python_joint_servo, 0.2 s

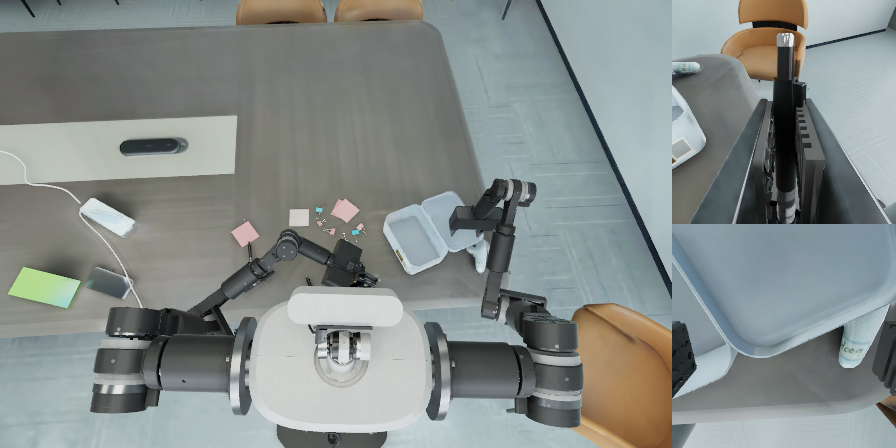R joints -69 75 100 -107 14 129 -6, 489 -422 150, 3 0 -100, 0 -100 0, 80. L joints -99 -95 146 -107 -55 69 48, 296 -102 191, -29 -88 -39, -95 32 -1, 9. Camera -109 20 1345, 46 -1 -89, 2 -100 2
right.servo_j([-1.196, 1.316, 1.737, -1.876, 0.239, 2.258, -0.100])
right.gripper.move(0.080)
left.servo_j([-1.729, -1.657, 2.543, -1.870, -0.953, 1.201, 0.836])
left.gripper.move(0.009)

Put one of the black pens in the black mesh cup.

left.servo_j([-1.721, -1.648, 2.537, -1.860, -0.961, 1.196, 0.854])
left.gripper.move(0.000)
